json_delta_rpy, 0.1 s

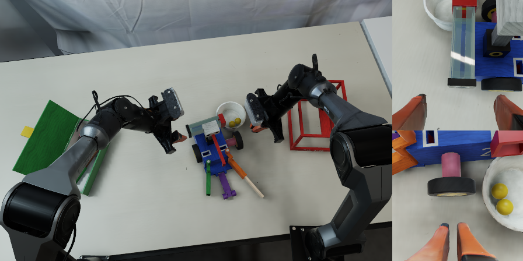R 326 -186 80, -11 43 -90, 99 11 -7, 0. L 340 32 117, 13 -55 -82, -97 -22 -1, 56. Camera 9 -5 867, 39 -1 -92, -12 -99 -4

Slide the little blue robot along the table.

{"left": {"position": {"x": 0.1, "y": -2.5, "z": -4.5}, "rotation": {"roll": 0.0, "pitch": 0.1, "yaw": -0.1}}}
